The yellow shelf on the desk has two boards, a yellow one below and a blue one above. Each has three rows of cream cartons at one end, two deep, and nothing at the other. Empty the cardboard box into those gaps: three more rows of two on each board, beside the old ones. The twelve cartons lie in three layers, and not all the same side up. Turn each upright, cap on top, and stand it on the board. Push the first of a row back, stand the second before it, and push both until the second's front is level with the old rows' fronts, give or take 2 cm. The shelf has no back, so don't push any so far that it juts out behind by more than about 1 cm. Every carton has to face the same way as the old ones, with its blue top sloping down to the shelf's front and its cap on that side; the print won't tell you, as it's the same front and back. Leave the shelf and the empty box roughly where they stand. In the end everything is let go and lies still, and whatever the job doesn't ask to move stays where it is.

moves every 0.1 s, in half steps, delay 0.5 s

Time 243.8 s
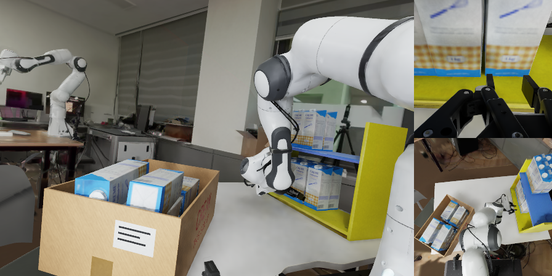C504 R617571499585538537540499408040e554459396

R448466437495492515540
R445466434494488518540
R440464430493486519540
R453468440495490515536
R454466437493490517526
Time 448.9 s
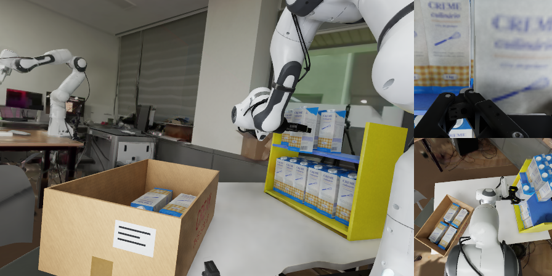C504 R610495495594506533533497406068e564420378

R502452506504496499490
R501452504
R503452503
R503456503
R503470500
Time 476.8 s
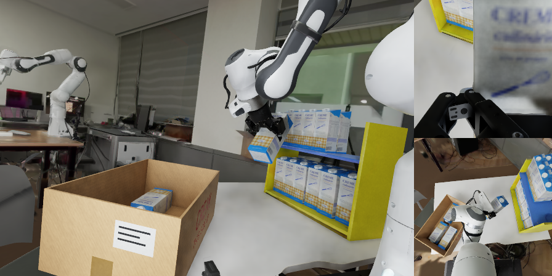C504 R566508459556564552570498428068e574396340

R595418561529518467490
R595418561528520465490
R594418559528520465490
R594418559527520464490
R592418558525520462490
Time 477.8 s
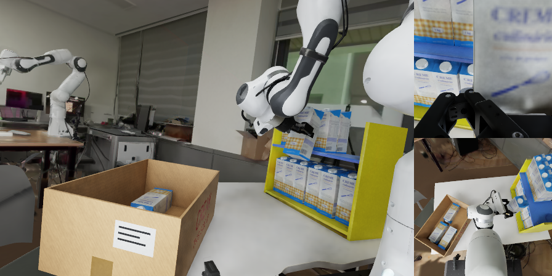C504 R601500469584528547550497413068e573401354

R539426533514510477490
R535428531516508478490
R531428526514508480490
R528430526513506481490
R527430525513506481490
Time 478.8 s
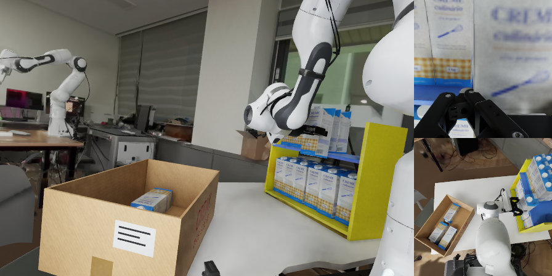C504 R617497476592508539540496408068e573408366

R507434515511504488490
R509434513511504488490
R506442513509502489490
R504460507505502493490
R501478502
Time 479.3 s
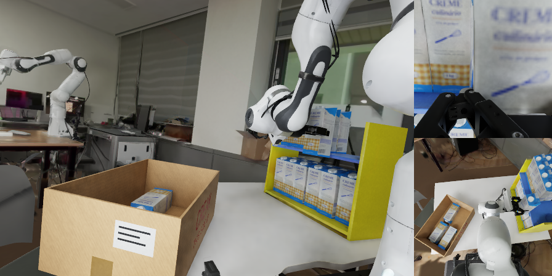C504 R619496477592505538538496408068e573409367

R499492496
R499498496
R499500496
R500500494
R500500494
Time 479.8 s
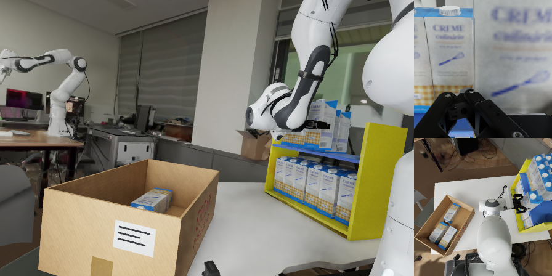C504 R620488480593499537537499407068e573409367

R500500494
R518502503
R535506512
R559510526
R578516538500498500490
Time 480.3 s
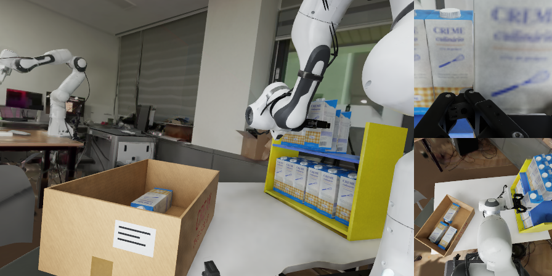C504 R620488480593498536536499407068e573409368

R580522544
R576524548
R562530547
R551532546
R530530540
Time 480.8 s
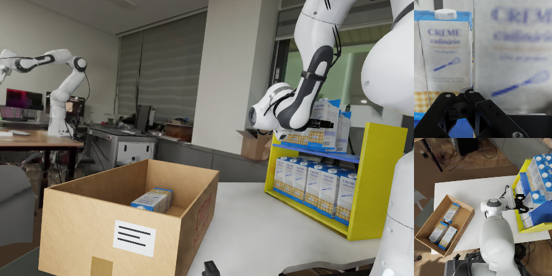C504 R625487480593498536536498407068e575409368

R517538535
R509544532
R505540527
R504542526
R505540524505496503490
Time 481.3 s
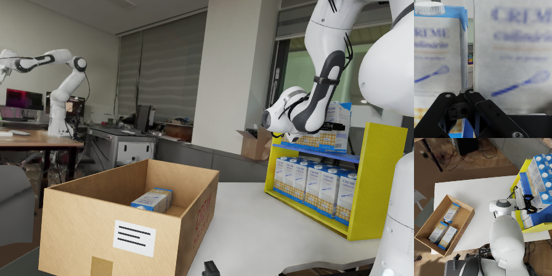C504 R638488484593497535535497407068e579411371

R504540523505496503490
R506534522505498503490
R504536517505498503490
R503540516505498503490
R501542510505498503520
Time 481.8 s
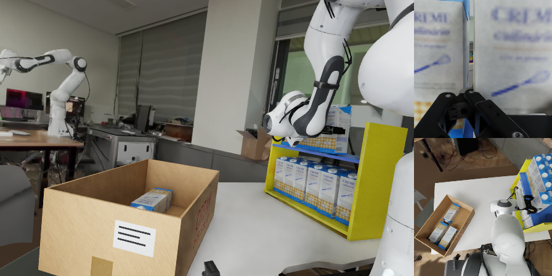C504 R639492485593498536536496407068e579413373

R500544506504498502520
R500544506503498503520
R498548507501498504514
R497556505501498507500
R497560503501498507500
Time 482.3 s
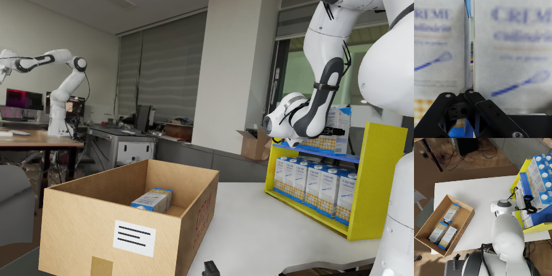C504 R639493486593497536536496407068e579413374

R498562501501498507500
R497562500499498508500
R497560500499498508500
R498550501498498507500
R500532500
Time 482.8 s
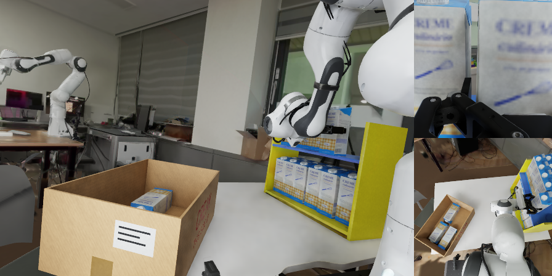C504 R640491486593494536536497407088e579413374

R501512502
hold
R501494502
R500494500
R499496498
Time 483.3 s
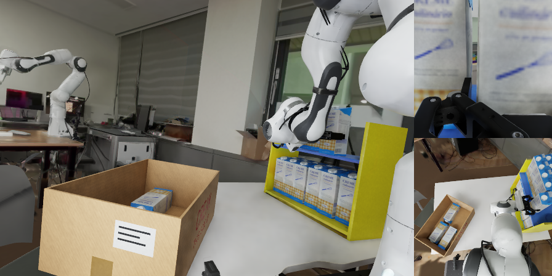C504 R639497486593496537537498407088e578415376

hold
hold
hold
hold
hold
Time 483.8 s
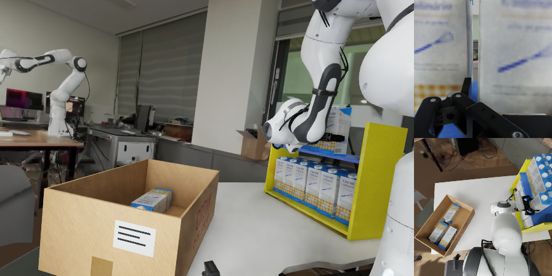C504 R639499487593497537537499407088e578416377

hold
hold
hold
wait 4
R483508486
R466514473
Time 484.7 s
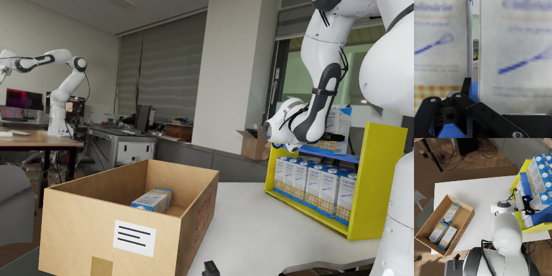C504 R639498487593498537537498407088e578416377

R442518463
R422514456
R433506460
R443498465504502505500
R454494468502504514500
R469488474498504523500
R476486481495502528500
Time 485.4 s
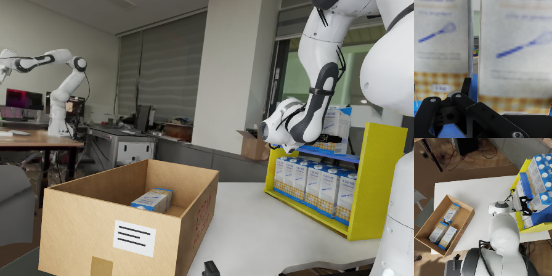C504 R634501484593500538538497407088e576415376

R487494488492500528500
R495504488493500525500
R506522492496500517460
R515536495497500508460
R527538503498500504460
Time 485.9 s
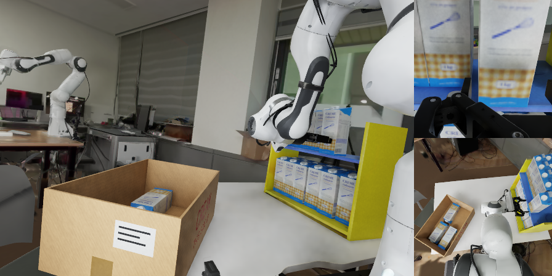C504 R623503480593508536537498407088e574413372

R536534511498502501460
R545526522500502500469
R552520529502500499479
R555514537502498499489
R557510541
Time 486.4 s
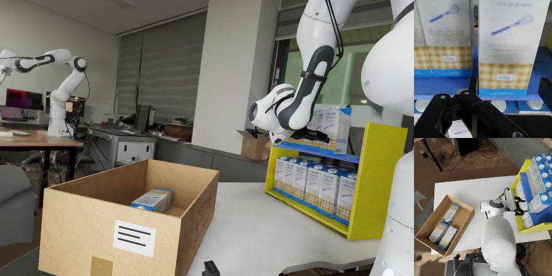C504 R621503479591520536537500407070e575409368

R562510544
R567510550
R576510554
R578510554
R573512551
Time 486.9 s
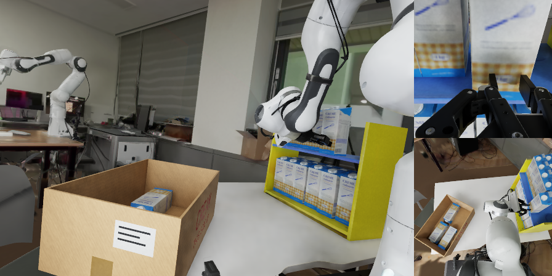C504 R628506479591523535536499407033e577410369

R558512540
R550512536
R546512534
R546512534
R547512533
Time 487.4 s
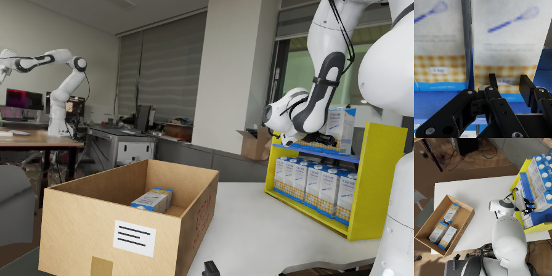C504 R635506484590523536537500407033e580411371

R547512533
R547512533
R546512532
R540512528
R537512524
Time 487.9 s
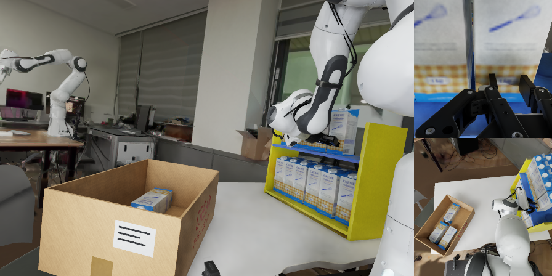C504 R640506487590523536537500407033e581412373

R532512522
R531512521
R530512519
R528512520
R526512517
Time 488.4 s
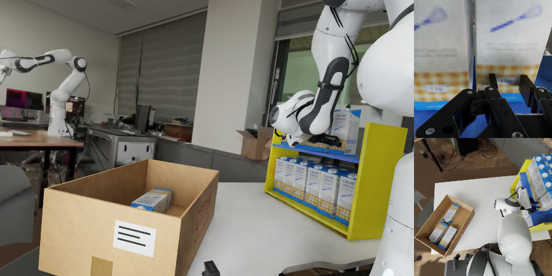C504 R642506489591523536537500407033e582413374

R522510516
R516508513
R509506508
R504504505
hold
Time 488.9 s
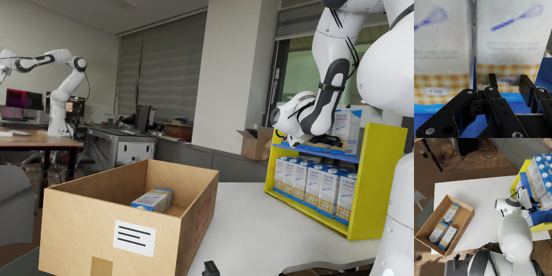C504 R644506489591522536537500407033e582414375

hold
hold
hold
R481496493
R463492485
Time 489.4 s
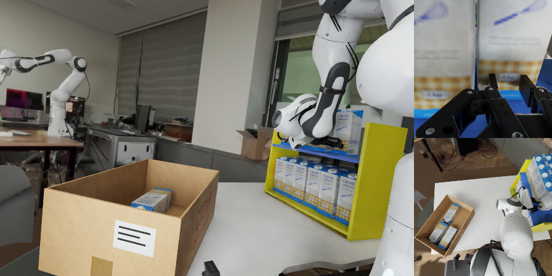C504 R646507491591521536537499407033e583416377

R437484476
R410478464
R405474455
R401468440503506500500
R399464432501510502500
R398464425501510502500
R417468432500510500500
R416476430495516504500
R414484429494522508500
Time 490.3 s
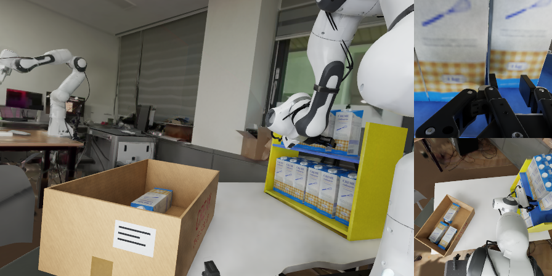C504 R637507492590522538539499408033e580415376

R406488431492526512500
R397492436492532515540
R395494440492536518540
R409498447490532516540
R408506452490534516540
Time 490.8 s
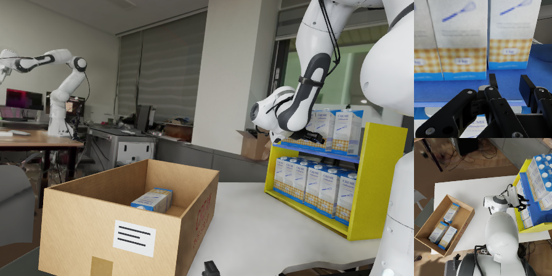C504 R622505486591524534535501406033e575412373

R407514451490536519532
R414516455490534516523
R405516455492534518513
R400516454490536519500
R405514455492534518500
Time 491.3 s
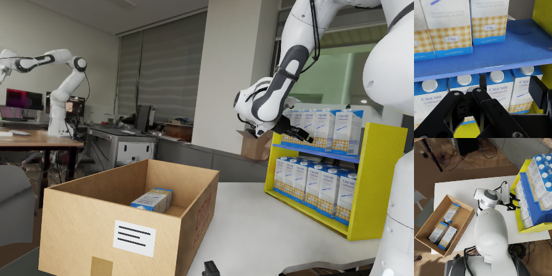C504 R606505479592536518518503402060e571413372

R401514453493536519500
R396516450494538521500
R403514452496534517500
R397514451497536518500
R392516448499538520500
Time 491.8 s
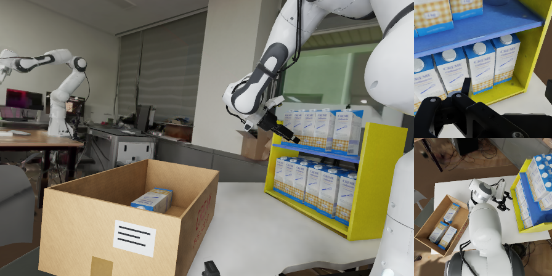C504 R592509474588548501499503400087e567417376

R397512449499536517500
R395512448499536517500
R389512445500536518500
R396510447499534517500
R393510444499534517500
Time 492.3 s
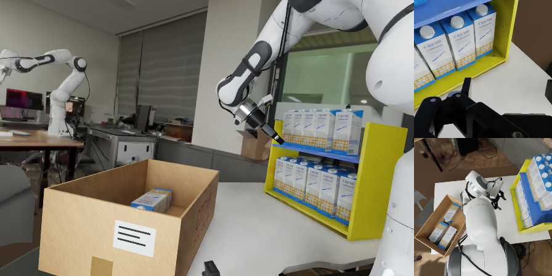C504 R578512470579560485480502402087e564421380

R389510442502536517500
R396508444500534516500
R394506441500534516500
R388508441502536517500
R396506441502532514500
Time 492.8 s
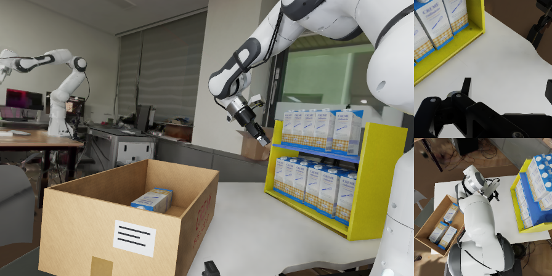C504 R563516466566570474460503408087e562425382

R392508443505532515500
R386510442506532516500
R395510446506530516500
R394508441507530515500
R393510437510532515500
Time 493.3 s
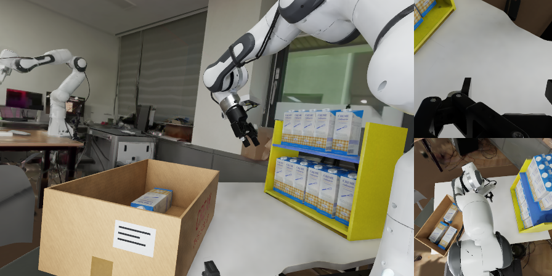C504 R548519462551579466442502419087e561427383

R403506433508530512500
R402504426509530511500
R399502420510532512500
R408498421509528511500
R408498418511530509500
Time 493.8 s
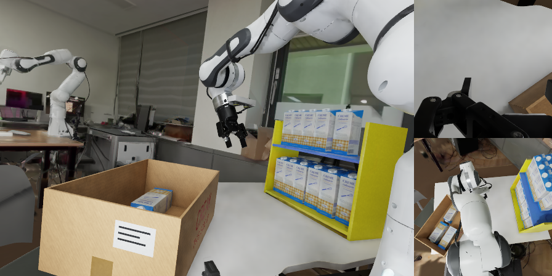C504 R532523460535587465427502432087e560426382

R407500417511532509500
R415500417509530508500
R413502414511530506500
R410504414511532506500
R418502415510528505500
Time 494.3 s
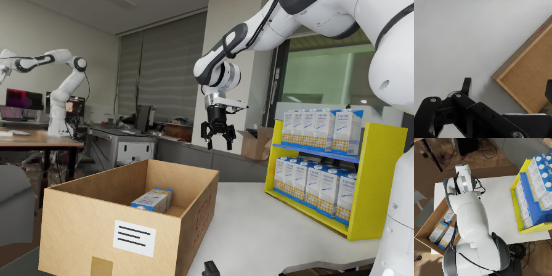C504 R516527457520593469415501448087e559424380

R417504413511530504500
R413504414512532505500
R422504416511530504500
R421504415513530502500
R421506415513532502500
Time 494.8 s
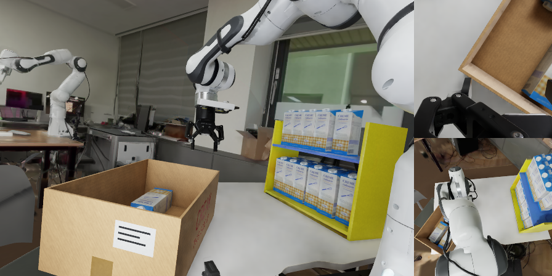C504 R500529453509597478406501466087e557420375

R431506420511528501500
R435518422511528498500
R437528425515530495500
R441534429515530493500
R445552431512526492500
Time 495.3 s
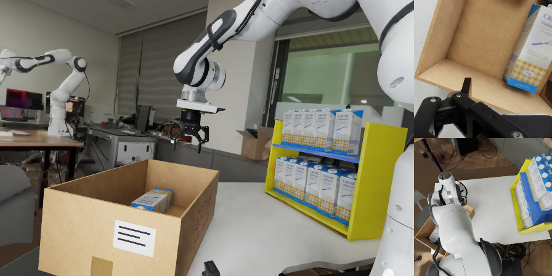C504 R484532449501599489401499484087e553418371

R452568436510522494500
R456584443510520494500
R472572450505516493500
R482578455502512493500
R489582459500508494500
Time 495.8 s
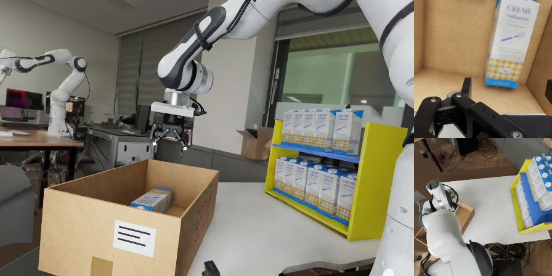C504 R469536443498600501400498504087e547418367

R491586463500506494500
R491576463500504494500
R493568461499502493500
R494558463498502494500
R495548467498502494500
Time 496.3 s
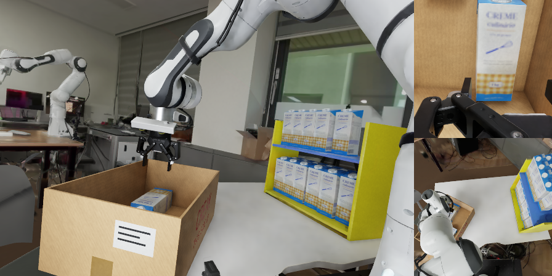C504 R462549439499600508401497515087e540423366

R497542469498500494500
R497536469498500494500
R497532469498500494500
R495528467498500494500
R495526467498500494500
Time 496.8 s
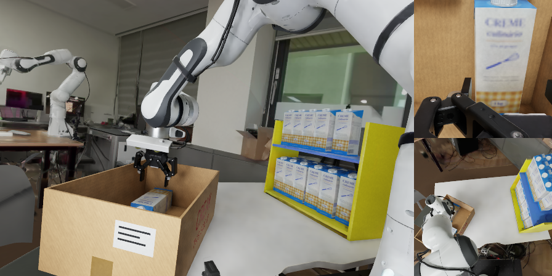C504 R461562438499600509402497517087e535429369

R495526467498500494500
R497526469498500494500
R497520469496500493500
R497514469496500493500
R497508469498500494500
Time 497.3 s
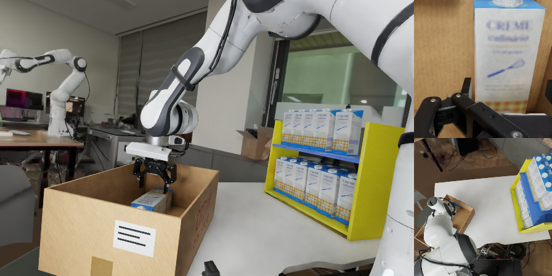C504 R461567438499600510402497517087e533432370

R498506467498500494500
R500504466498500494500
R501504467496500495500
R506502474496500495500
R511500482496500495500
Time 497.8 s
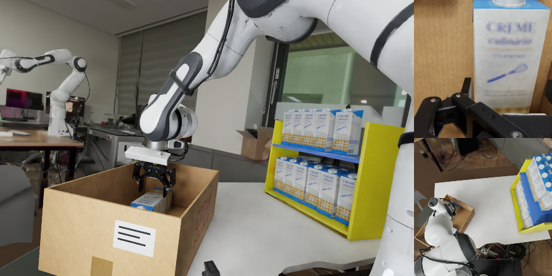C504 R461570438499600510402497517087e532434370

R512498492
R510494496
R506494498
R503492497
R502492496
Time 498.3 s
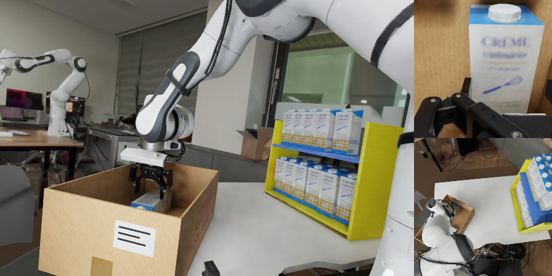C504 R460571435500600509401499517087e531434369

R500492497
R500494497
R500496497
hold
hold
hold
